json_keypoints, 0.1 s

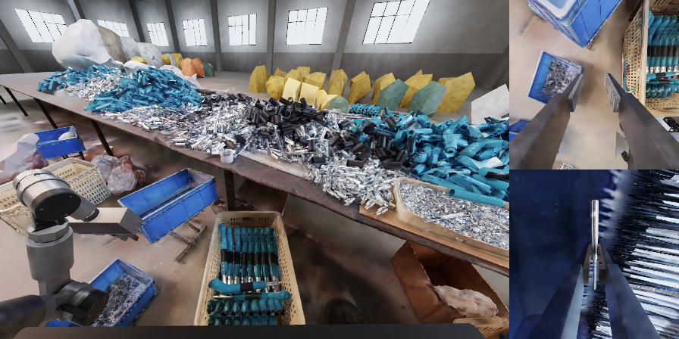R 41 -771 -226, 0 0 -100, 43 90 0, 8. L 474 394 -54, 28 0 -96, 0 -100 0, 28. Base. Camera 137 0 441, 83 -1 -56, -1 -100 1
{"right": {"points": [40.2, -770.6, -105.6, 34.8, -783.7, -225.5, 46.7, -758.6, -225.6]}, "left": {"points": [439.9, 394.4, 60.9, 474.0, 370.4, -54.1, 474.2, 417.9, -54.2]}, "base": [0.0, 0.0, 0.000]}

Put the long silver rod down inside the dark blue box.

{"right": {"points": [39.4, -770.6, -112.4, 35.7, -780.1, -232.4, 44.3, -762.1, -232.4]}, "left": {"points": [439.9, 394.2, 61.1, 474.0, 370.1, -53.8, 474.3, 417.7, -53.9]}, "base": [0.0, 0.0, -0.001]}
